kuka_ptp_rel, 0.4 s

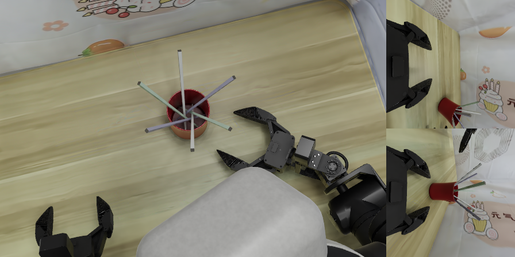R joints 28 -19 6 -90 -7 -25 37, 323 -118 41, 68 70 -21, 72 -70 0, 92. L joints 58 13 5 -144 12 26 1, 278 232 102, 82 -11 -56, -13 -99 0, 92. Camera 141 19 1123, 19 -7 -98, -34 -94 0

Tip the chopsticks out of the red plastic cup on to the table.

R: PTP_REL {A1 -1.01, A2 -1.67, A3 2.58, A4 1.29, A5 -0.82, A6 -0.81, A7 -2.38}
